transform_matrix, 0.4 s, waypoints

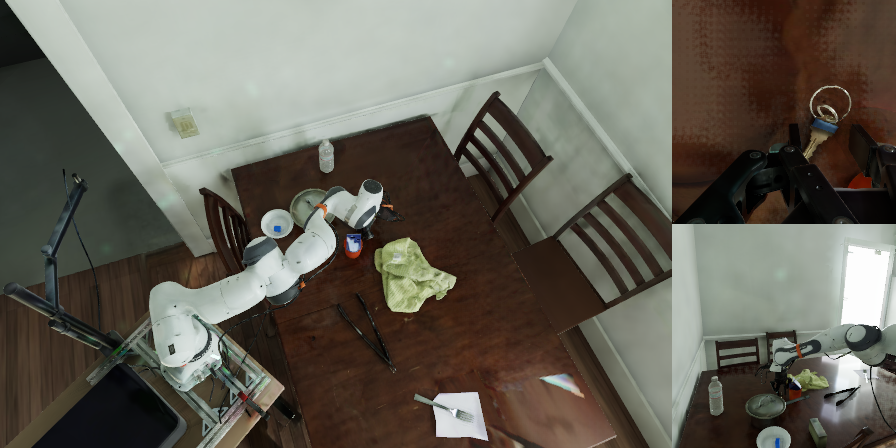R 740 -145 17, -8 2 -100, -45 -89 2, 42. Camera 60 -588 1692, 34 29 -89, 64 -76 0
matrix: 0.889 -0.450 -0.083 0.740 -0.450 -0.893 0.021 -0.145 -0.084 0.019 -0.996 0.017; gripper: 0.042

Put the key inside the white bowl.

matrix: 0.890 -0.451 -0.068 0.746 -0.451 -0.892 0.027 -0.145 -0.073 0.007 -0.997 0.012
